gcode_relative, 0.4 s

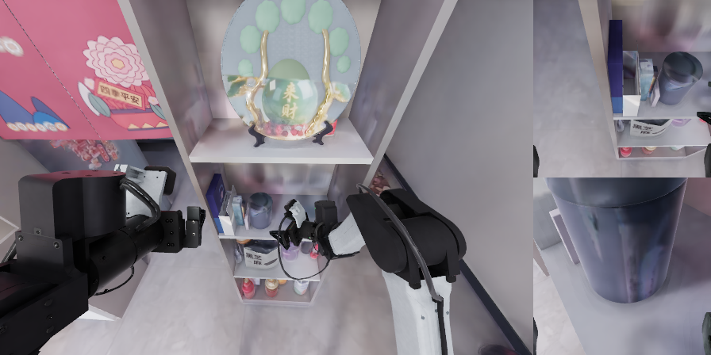R 439 -9 55, 44 81 -39, 85 -51 -9, 97. L 269 203 332, 81 0 -58, 0 -100 0, 97. Camera 53 5 630, 74 6 -67, 6 -100 -3

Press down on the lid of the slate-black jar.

T1 G91 G1 X-12.7 Y-22.9 Z7.2 A0.1 B-0.3 C0.1 S98.2
T2 G91 G1 X0.0 Y0.0 Z0.0 A0.0 B0.0 C0.0 S97.8
